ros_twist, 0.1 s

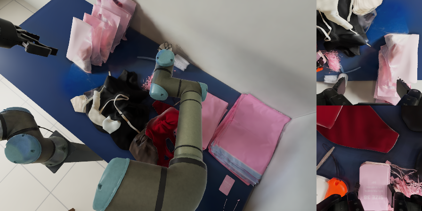R 623 75 34, 0 0 -100, -40 92 0, 47. L 375 415 423, 49 1 -87, 1 100 2, 88. Camera 301 -120 881, 25 18 -95, 59 -81 0

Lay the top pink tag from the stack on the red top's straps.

right_twist: {linear: {x: -0.018, y: -0.045, z: 0.169}, angular: {x: 0.00, y: 0.00, z: 0.00}}
right_gripper: {position: 0.031}
left_twist: {linear: {x: 0.000, y: 0.000, z: 0.000}, angular: {x: 0.00, y: 0.00, z: 0.00}}
left_gripper: {position: 0.088}
